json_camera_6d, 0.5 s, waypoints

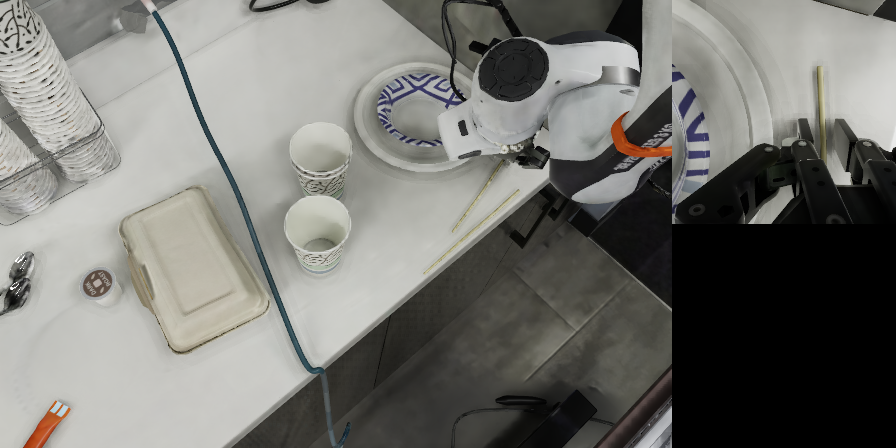R 269 -112 911, 25 13 96, 82 50 -28, 23. Camera 777, -1 -46 -89
{"arm": {"position": [0.269, -0.112, 0.911], "rotation": [0.511, -0.859, -0.018, 0.822, 0.495, -0.282], "gripper": 0.023}}

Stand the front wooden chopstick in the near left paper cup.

{"arm": {"position": [0.272, -0.112, 0.920], "rotation": [0.517, -0.856, -0.018, 0.821, 0.502, -0.272], "gripper": 0.024}}
